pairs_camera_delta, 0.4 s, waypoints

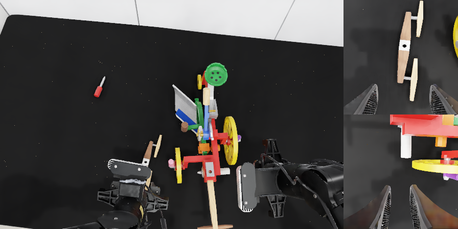R 171 128 675, -28 11 95, -6 -99 10, 19. L -76 162 730, 5 -15 99, 99 13 -3, 54. Camera 800, 0 -36 -93

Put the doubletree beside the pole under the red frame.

R: position x=+0 y=+1 z=+0 rotation rx=-0.1 ry=+0.0 rz=+0.0 grip=-1 | L: position x=+6 y=+3 z=+2 rotation rx=-0.1 ry=+1.0 rz=+1.2 grip=+1
